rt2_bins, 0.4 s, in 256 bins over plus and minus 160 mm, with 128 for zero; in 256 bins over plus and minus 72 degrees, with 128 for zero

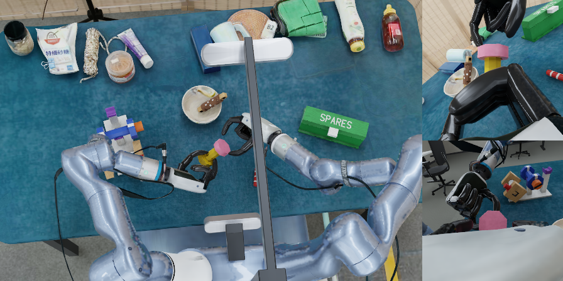R 343 -16 162, -23 89 -39, 97 18 -16, 57, tips -9 86 127, -23 132 146, -25 79 89, -39 79 74, -58 82 68. L 324 33 121, 75 -61 -24, -65 -63 -42, 23, tips 3 96 120, 24 116 143, 24 77 86, 39 75 74, 56 75 66. Camera -133 70 1474, 35 -3 -94, -8 -100 0

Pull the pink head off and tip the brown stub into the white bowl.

0 127 134 121 128 130 126 95 128 128 128 128 128 128 128 128 128 128 128 128 128 128 128 128 128 128 128 128 128 255 128 128 128 128 128 128 128 128 128 128 128 128 128 128 128
